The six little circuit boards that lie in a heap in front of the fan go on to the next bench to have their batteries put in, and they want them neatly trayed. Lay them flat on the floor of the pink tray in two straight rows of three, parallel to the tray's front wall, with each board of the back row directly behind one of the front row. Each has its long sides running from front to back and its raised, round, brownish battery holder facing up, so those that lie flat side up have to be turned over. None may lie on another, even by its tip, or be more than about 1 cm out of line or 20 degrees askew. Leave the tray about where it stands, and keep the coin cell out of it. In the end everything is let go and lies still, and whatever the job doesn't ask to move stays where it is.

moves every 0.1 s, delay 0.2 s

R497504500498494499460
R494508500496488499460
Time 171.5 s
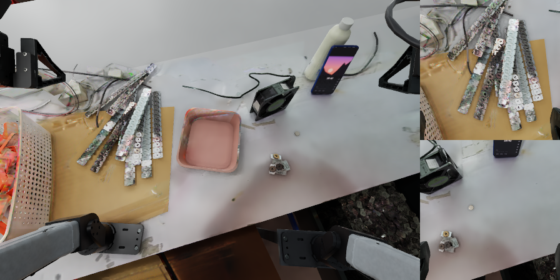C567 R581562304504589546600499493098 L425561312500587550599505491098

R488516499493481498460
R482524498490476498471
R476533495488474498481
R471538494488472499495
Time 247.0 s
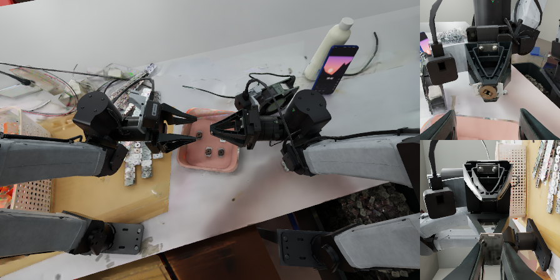C567 R501593300400503502503600496016 L491591297600496502503502400050

hold
hold
hold
hold
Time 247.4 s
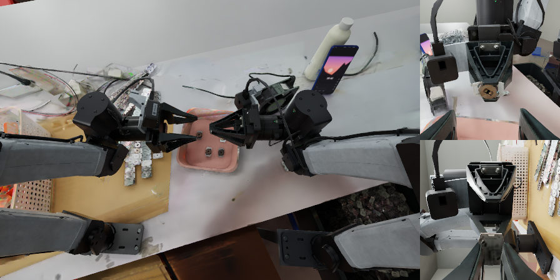C567 R501592300400503503503600497016 L491591298600496503504502400050

hold
hold
hold
hold
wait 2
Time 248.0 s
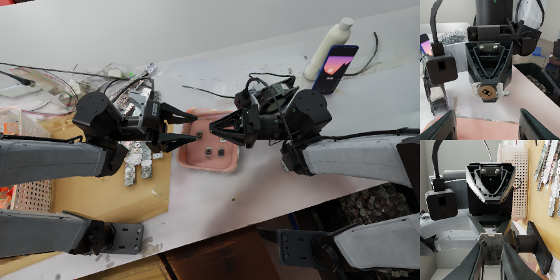C567 R501592300400503503503600497016 L491591297600496503504503400050

hold
hold
L507499500
L513499500
L517499501
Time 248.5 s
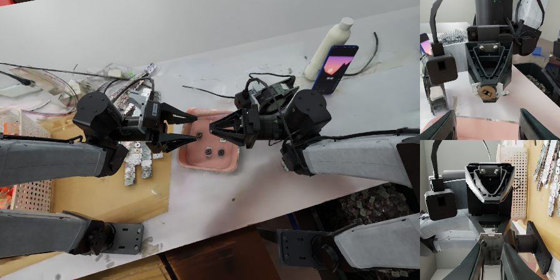C567 R501592300400503503503600497016 L492591297600496503503502400050

L515498504
L512498507
L510498509
L510499508
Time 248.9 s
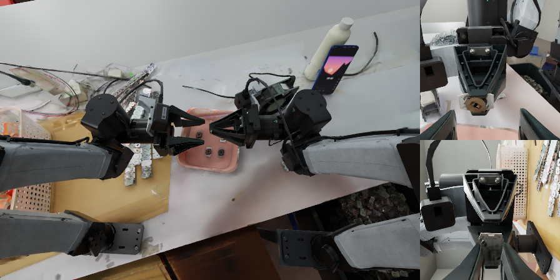C567 R501592300400503503503600497016 L496591295600496502502503400050

L508500508
L507501507
L507501507
L507500507
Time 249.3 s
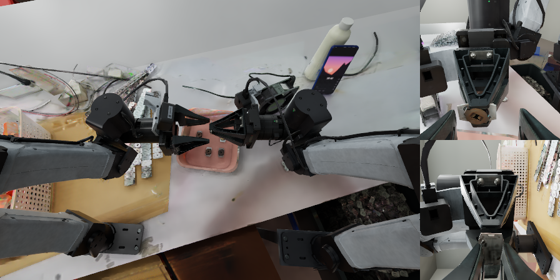C567 R501592300400503503503600497016 L499591296600496503503503400050

L506500506
L504500507
L503500506
L502500506
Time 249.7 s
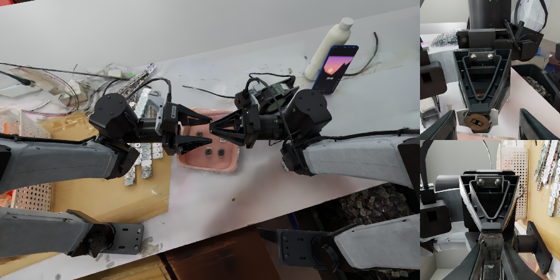C567 R501592300400503503503600497016 L500591296600497503503503400050

L502500506
L502500506500500500475
L502500505500500500475
L501500502500500500487
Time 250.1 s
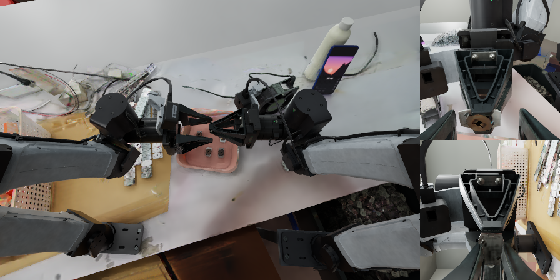C567 R501592300400503503503600497016 L500591297600497503504503400034

hold
hold
hold
L500500501500500500506
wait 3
R500500500500499500515
R500500500500499500515
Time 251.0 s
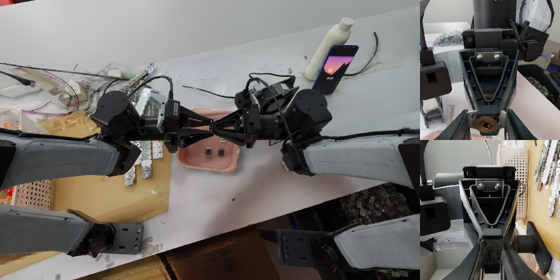C567 R501592301400503503503600497016 L501591297600497504504503400029

R500500500500499500510
hold
hold
hold
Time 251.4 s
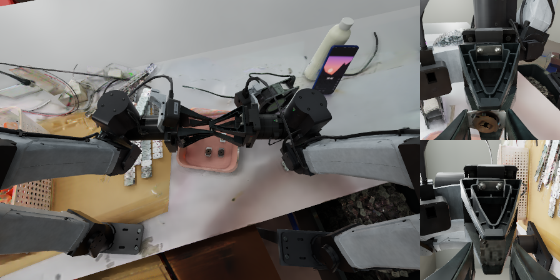C567 R501592301400503503503600497030 L501591298600497504504503400029

R505502501 L497501499
R509502501 L495501499
R516503499501499494500 L491502499500501506500
R524504499502499488500 L487504498501502512500
R531506496503497481500 L483506498502503518500
R535513493502496477500 L481511497501503522500
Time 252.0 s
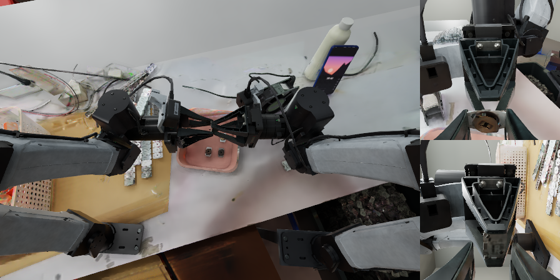C567 R504591301400507503507600499030 L500592298600501504504503400029

R539528486497495472500 L482527494497504527500
R546535480494494468500 L482538490494504529500
R553532474496493465500 L483540488494503531500
R557529471498492462500 L483539488495503530500
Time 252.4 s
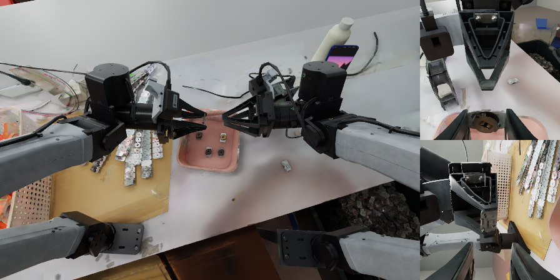C567 R511591304403524504524597507030 L497592300597524503500511401029

R560530466498491460500 L485538489496503530500
R560533461496490460500 L486537490497503530500
R557535458494489461500 L489533490498503529500
R550535459493489464500 L490531491499503529500
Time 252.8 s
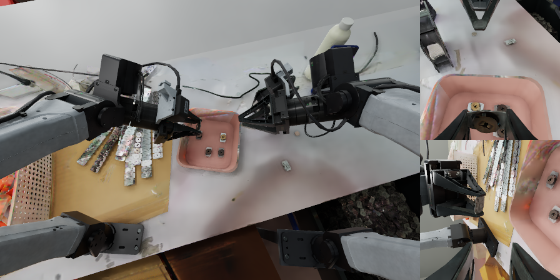C567 R524595303415552506553584513030 L494601300586550501496510401029

R543533463493490468500 L490529493499502529500
R541529470495492470500 L490528495499502528500
R540526476498494471500 L490527497499501528500
R539524479499494472500 L490527497500501528500
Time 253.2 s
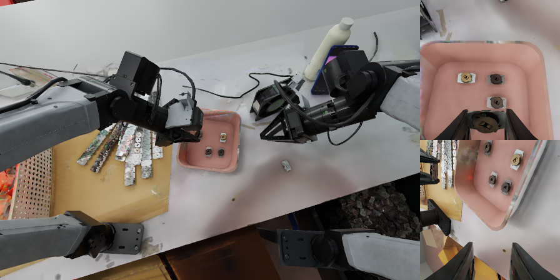C567 R533604296433574499573566517030 L494609299572570499490509401029

R538527479499495472500 L490526497500501528500
R537532478497496472500 L490525497500501528500
R534536478497496471500 L490524498500500528500
R531535482499496473500 L489522498500499527500
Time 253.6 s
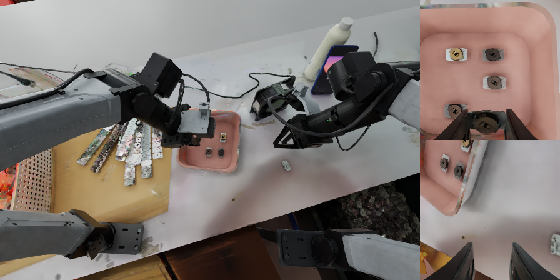C567 R543610294455589500587544522030 L495617299551586499484508402029

R523526486499497479500 L489516497499498521500
R519523489499499482500 L488513497499498519500
R515521491499499484500 L489511497499498517500
R513522489498500485500 L492511497499499515500
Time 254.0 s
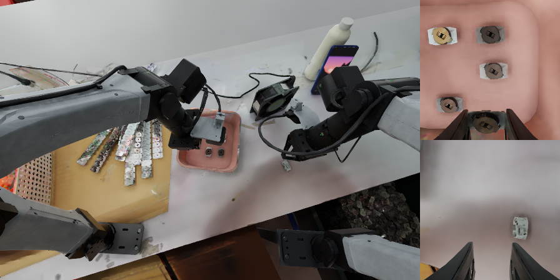C567 R549619291475597501593523527030 L494623299531595500481507402029

R512520488498501486500 L493510495499499514500
R511516489497502489500 L492507496498498511500
R509514490497502490500 L493505496498498510500
R508513490497502490500 L493505496498498510500
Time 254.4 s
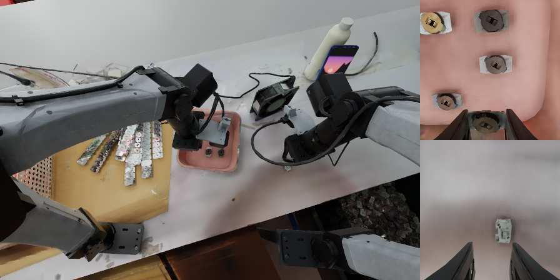C567 R550624290487599503595511530030 L494626300519598502479506402029

R507515488497501489500 L494506495498499511500
R508516487496501489500 L494506494498499511500
R509516487496502489500 L494506494498499511500
R508513488495502491500 L493504494498498508500
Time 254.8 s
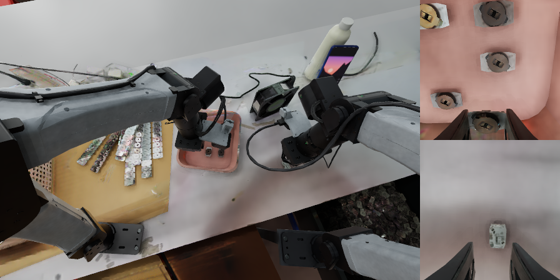C567 R550626291494600506595504532030 L494628300511599502478505402029

R508512488494503493500 L493502494498498506500
R508510487494503495500 L493501494498498504500
R507509487494503496500 L494501494498498503500
R506508486494502497500 L495501494497498503500
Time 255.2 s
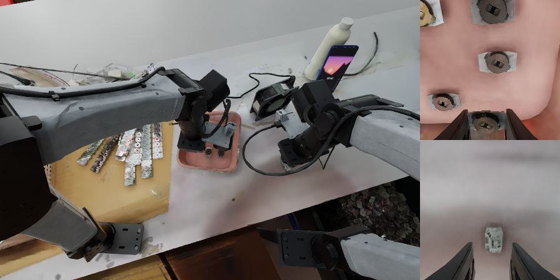C567 R551628291499600507595499532030 L493629300507600503478505402029

R506508485493502497500 L495501494497498503500
R505507486494502497500 L496500494497499502500
R504505489495501498500 L498500496
R503502493496501499500 L500500498
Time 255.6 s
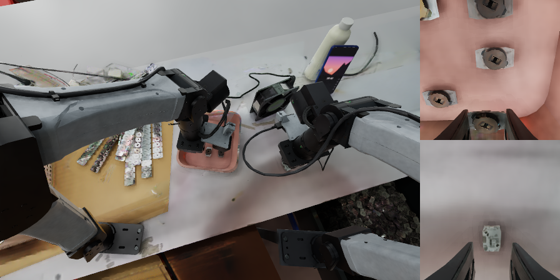C567 R552629290501600504595498530030 L492629299505600502480503402029

R501501496
hold
hold
hold
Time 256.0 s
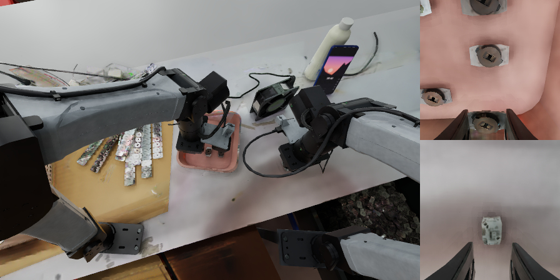C567 R552630288502600501595498530030 L492629299504600501480502402029

R500499502
R500499502
R499499502
R499499502
R499499502
R499499502
R499499502
R499499501
R499499502
R499499501
R499504501 L500505499501499500500
R500509501501499500500 L500508499501497500500
R500512501 L500511498501497500500
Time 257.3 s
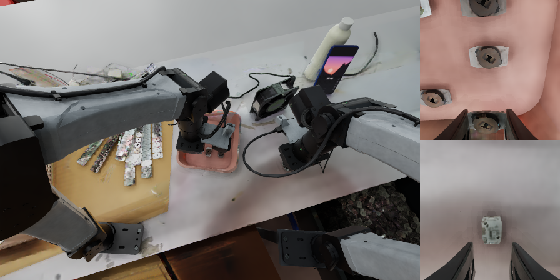C567 R552630288502600501595498530030 L492629299504600501480502402029

R500511500 L498511497500497501500
R500511498 L497511497
R501511498 L497511498
R501512497 L497511498
